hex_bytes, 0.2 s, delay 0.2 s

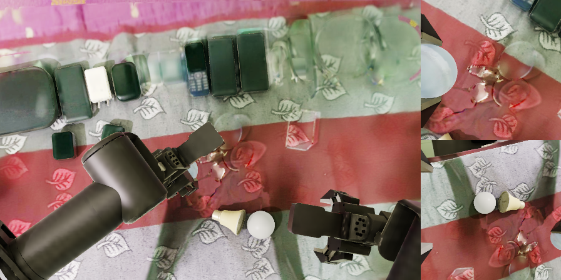R 205 943 0, -24 97 5, 16 -1 99, 82. L -58 1049 112, 19 97 15, 59 1 -81, 58. Camera 1130, 0 99 16, 100 0 0

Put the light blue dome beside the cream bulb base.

8008008008008008003A17689627E77F77FB802D61
